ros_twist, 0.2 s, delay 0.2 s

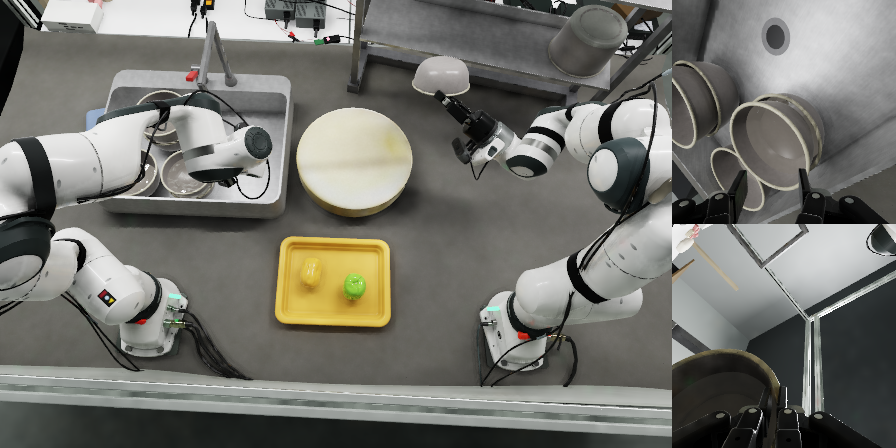R 514 -253 342, 39 83 39, -80 9 60, 10. L 345 368 203, 23 55 -80, -67 -51 -54, 47. Camera -190 7 1220, 35 0 -94, 4 -100 1

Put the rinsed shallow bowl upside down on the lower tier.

right_twist: {linear: {x: 0.011, y: -0.132, z: -0.018}, angular: {x: -0.02, y: -0.34, z: -0.29}}
right_gripper: {position: 0.000}
left_twist: {linear: {x: 0.003, y: 0.021, z: -0.033}, angular: {x: -0.39, y: 0.01, z: 0.22}}
left_gripper: {position: 0.046}
